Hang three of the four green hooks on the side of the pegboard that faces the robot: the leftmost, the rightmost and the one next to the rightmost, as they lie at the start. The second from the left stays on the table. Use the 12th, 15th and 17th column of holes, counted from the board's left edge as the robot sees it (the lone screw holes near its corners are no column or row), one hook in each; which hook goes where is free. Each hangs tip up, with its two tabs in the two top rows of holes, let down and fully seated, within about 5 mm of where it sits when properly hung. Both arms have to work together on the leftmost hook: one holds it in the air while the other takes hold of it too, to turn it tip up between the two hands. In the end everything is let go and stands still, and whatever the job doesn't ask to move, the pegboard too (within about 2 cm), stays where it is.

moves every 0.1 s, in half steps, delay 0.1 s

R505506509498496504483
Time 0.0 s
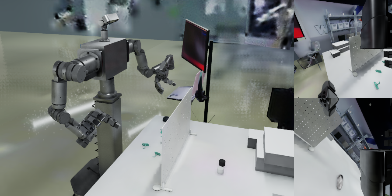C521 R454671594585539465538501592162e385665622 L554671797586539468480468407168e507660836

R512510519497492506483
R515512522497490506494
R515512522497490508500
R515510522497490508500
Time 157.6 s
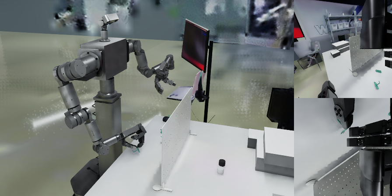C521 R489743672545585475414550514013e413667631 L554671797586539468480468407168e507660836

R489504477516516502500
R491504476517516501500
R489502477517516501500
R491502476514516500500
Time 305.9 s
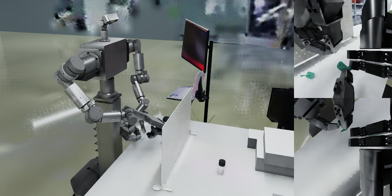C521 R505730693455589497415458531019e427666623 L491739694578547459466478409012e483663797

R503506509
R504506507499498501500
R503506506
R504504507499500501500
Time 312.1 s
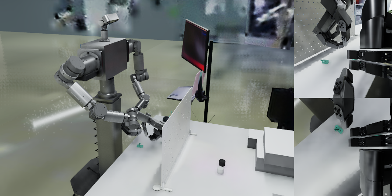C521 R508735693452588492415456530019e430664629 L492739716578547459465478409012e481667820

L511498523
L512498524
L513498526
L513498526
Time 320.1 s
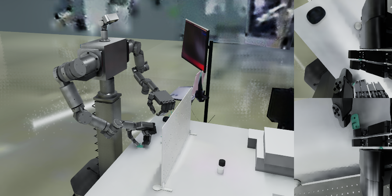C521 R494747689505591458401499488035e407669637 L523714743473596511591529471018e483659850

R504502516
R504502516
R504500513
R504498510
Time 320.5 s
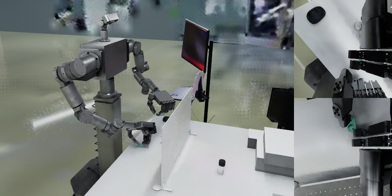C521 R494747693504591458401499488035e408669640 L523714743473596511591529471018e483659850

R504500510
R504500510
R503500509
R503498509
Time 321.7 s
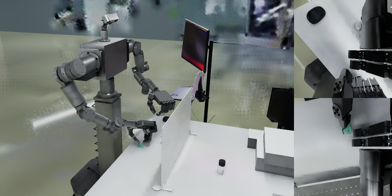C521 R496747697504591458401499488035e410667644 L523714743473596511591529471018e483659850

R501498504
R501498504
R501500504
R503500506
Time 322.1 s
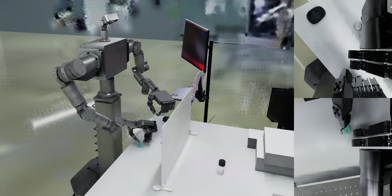C521 R496747697504591458401499488035e411667645 L523714743473596511591529471018e483659850

R501500504
R501498504
hold
hold
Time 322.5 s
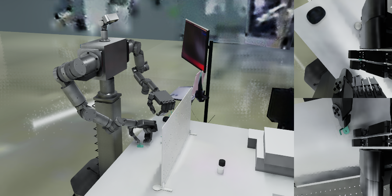C521 R496747698504591458401499488035e411667645 L523714743473596511591529471018e483659850

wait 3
R499490499
R497478494503502500500
R497474491503504500500
R496474490503504503500
R497472491
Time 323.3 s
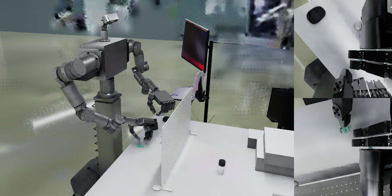C521 R496742698502592461400498491035e409668641 L523714743473596511591529471018e483659850

R499474490501502499500
R499480493
R495486486503502500500 L497502491500500500509
R494486479501502501500 L492504486500502500509
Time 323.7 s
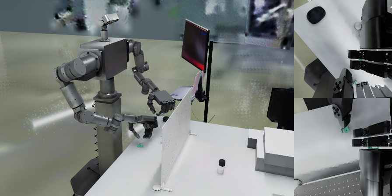C521 R495736696501593463400498492035e408670634 L523714743473596510591529472024e483660849

R494486476501502501500 L489504483500504500500
R495484474503502500500 L492504483500504497500
R494484476 L492504483500504497500
R494486476501504501500e483502485 L492504483500504500500
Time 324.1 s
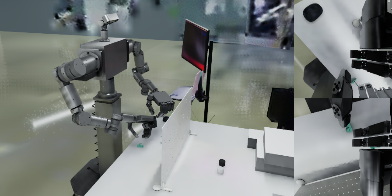C521 R493733691499593464400497493034e406671628 L521715739474596511591528469027e483661847

R495488480e485500492 L493504487
R494492479503502500500 L492502486500504500509
R494492476 L491504484500504500509
R491494473501502501500 L492506483501504499500
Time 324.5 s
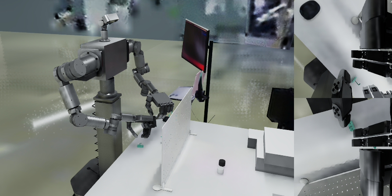C521 R492731686499594466400497495034e403671625 L520716736474596512590528467036e484661844

R494492473501502501500 L492506483
R492492471501502501500 L491504481500504500500
R492494471501502501500 L489504483500506500500
R494496479 L492504486
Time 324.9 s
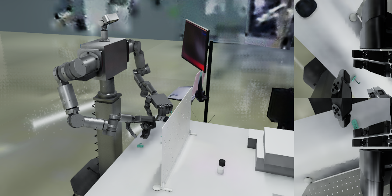C521 R491729681497594467400496496034e401671621 L518717732475596513589528464036e484662842

R494496479501502501500 L493504487500504497508e492506486
R492496474 L492504486500504497508
R492496471503502500500 L492506483
R492496471 L489506483500504500500
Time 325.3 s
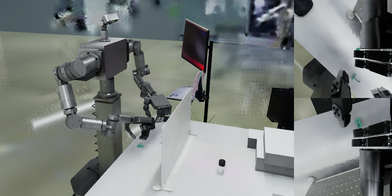C521 R489728676496595469400495498034e398670617 L516718729477596514589527462044e484664839

R491498473 L489504483
R491496473501502501500 L492506483500504500500
R494496476 L492504486
R495498477 L492504486501504499509
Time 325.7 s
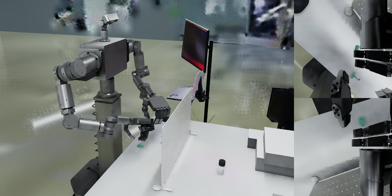C521 R488727670495595470400495499034e395670614 L514719726477596515587527459044e483665835

R492500474501502501500e484498498 L491506484501506499509
R492498471e483498497 L491506484
R492498474 L492504486500504500500
R492498471501502501500 L491506484
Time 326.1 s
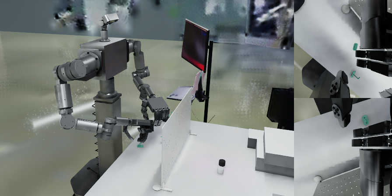C521 R487727666494595471400494499034e393669613 L512720723478596516586527457053e483665833

R491498473 L491506484501504499500
R494498476 L492504486501504499500
R492500477501502499500 L492504486500506497508
R492500474 L491506484500504500508e485506481
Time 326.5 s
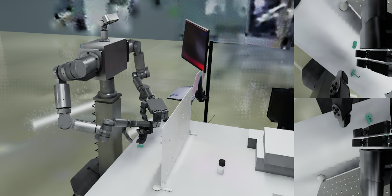C521 R485726660494596471400493500034e391668610 L510721720480596518585526454055e483666830

R491500473 L491506484500504500500
R492500471501502501500 L492506486
R492500471 L489506483500504500500
R492498471 L489508483e503500483
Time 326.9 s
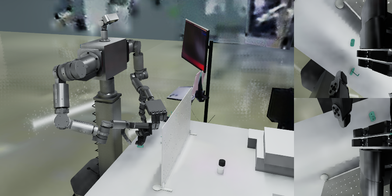C521 R483726654493596473400493502034e388667607 L508723716481596519583526451061e480667825

R492500477 L492506486500504500500
R494500479501502501500 L486504485500506500500
R492500474 L489506486
R492500471 L491506484500504500500
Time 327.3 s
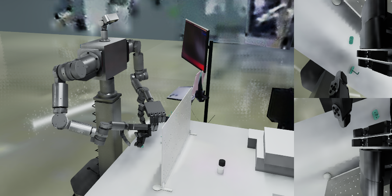C521 R482726649492596473400493502034e387666605 L506724713483597519582525449061e480667822

R492500471 L489508486501506501500
R492500471501502501500 L489508486501506499500
R492500471 L491506484e485502478
R492500477 L491504487500504500500
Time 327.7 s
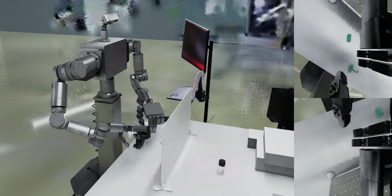C521 R480726643492596474400492503034e385665603 L504725710485597521580524446061e479667818

R498500489e496500507 L489508486500506500500
Re498502510 L489510480501506499500e485500473
L484510477500506500500
L485510478501508499500
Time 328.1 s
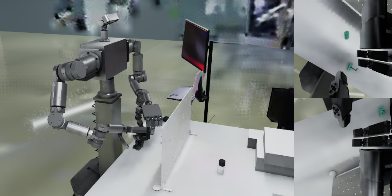C521 R480726641492596474400492503034e384665603 L502728706488597522578523442061e477667813

L486508483500506500500
L489508483501506499500
L486510483501506501500
L489510486501508499500
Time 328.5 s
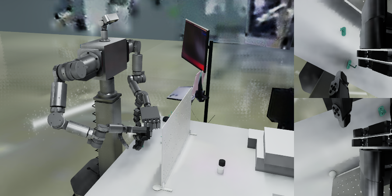C521 R480726641492596474400492503034e384665603 L499730703488596524575524438061e475666808

L488508484
L489508486499504499500
L491506487499506499500
L492506491
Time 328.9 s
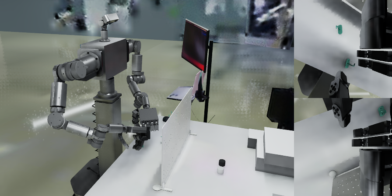C521 R480726641492596474400492503034e384665603 L497731700491597524573523435061e474666805

L493506493500502500500
L493506493500504500500
L493504493
L495504494501504499500
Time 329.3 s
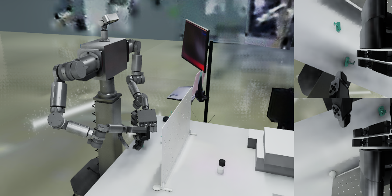C521 R480726641492596474400492503034e384665603 L495733699492597525571523433061e474665802

L495504494
L496504493
L495504494500502500500
L496504496
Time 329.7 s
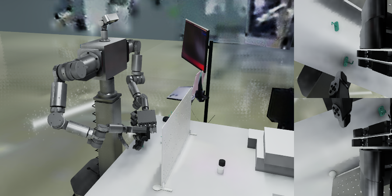C521 R480726641492596474400492503034e384665603 L494734697493596525570523432061e474665800

L497502497
L497502497500502500500
L497502497
L497502497
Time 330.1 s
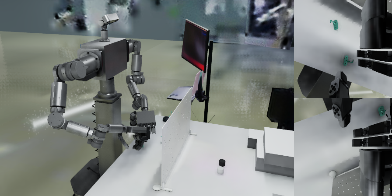C521 R480726641492596474400492503034e384665603 L493734697493596526569523431061e474664799

L496502496500502500500
L496502496
L499502496
L497502497500502500500
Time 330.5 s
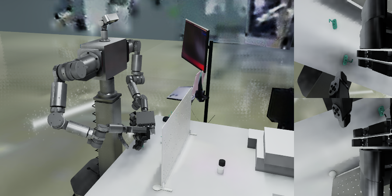C521 R480726641492596474400492503034e384665603 L493735696494596526568523431061e474664798

L497502497
L497502497
L497502497501502499500
L497502497
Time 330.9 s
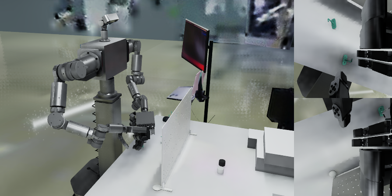C521 R480726641492596474400492503034e384665603 L492735695494596526568523430061e474664797

hold
hold
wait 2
L500512500
L499524501
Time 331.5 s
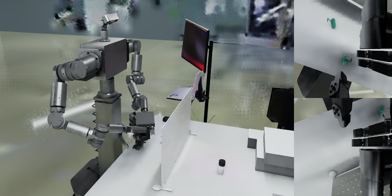C521 R480726641492596474400492503034e384665603 L492736695496596526567522429061e473663796

L497528500
L496522498
L496520501
L498520504
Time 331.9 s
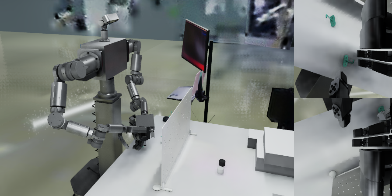C521 R480726641492596474400492503034e384665603 L492742695496596526567522429061e472662792

L500518506
L501508510
L502502514
L502500514
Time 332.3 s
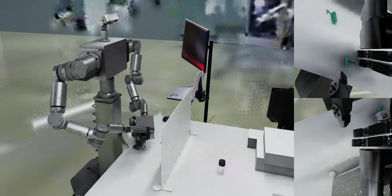C521 R480726641492596474400492503034e384665603 L492744696495596526567523430061e472662792

L501500513
L501500513
L501502513
L501502513
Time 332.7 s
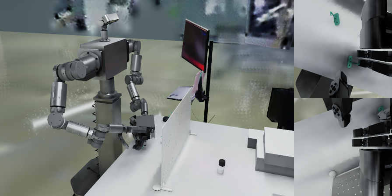C521 R480726641492596474400492503034e384665603 L493743699494596526568523430061e472663795

L501500507
L500500506
L501500507
L501500507
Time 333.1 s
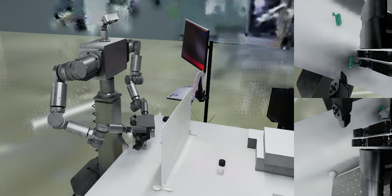C521 R480726641492596474400492503034e384665603 L493743701494596526568523430061e472664797

L501500507
L500502506
L500502506
L500500506
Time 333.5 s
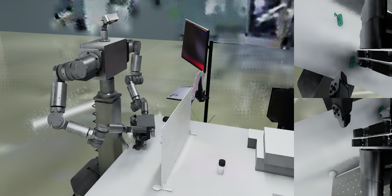C521 R480726641492596474400492503034e384665603 L493744702494596526568523430061e472664798

L501500504
L500500503
L500500506
L500500506e510502510
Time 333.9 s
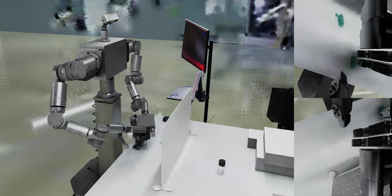C521 R480726641492596474400492503034e384665603 L493743703494596526568523430061e472665799

L500500506
L501500504
L501502504
L500500506
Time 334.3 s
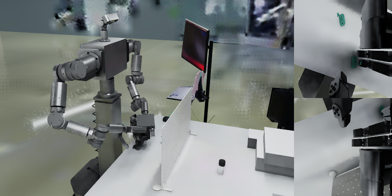C521 R480726641492596474400492503034e384665603 L493744704494596526567523430061e473665801

L500500506
hold
hold
hold
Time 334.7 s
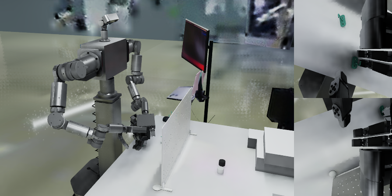C521 R480726641492596474400492503034e384665603 L493744705495596526568523430061e473665802

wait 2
L500500503
L501498504
L501498504
L501498504
L501498504
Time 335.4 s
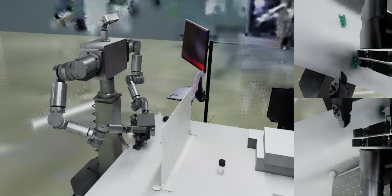C521 R480726641492596474400492503034e384665603 L493743705494596526568523430061e473666803

hold
L501500504
L500500506
L500500506
